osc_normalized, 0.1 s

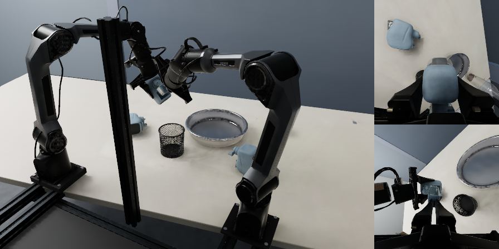R 272 34 249, 65 50 -57, -12 -67 -73, 3. L 346 108 192, 29 -22 -93, 75 -56 36, 60. Camera -594 -331 649, 82 28 -50, 33 -94 0

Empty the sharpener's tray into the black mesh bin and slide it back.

[-0.009, -0.007, 0.009, 0.000, 0.000, 0.000, 1.00, 0.001, 0.002, -0.009, 0.012, -0.005, -0.006, 0.63]
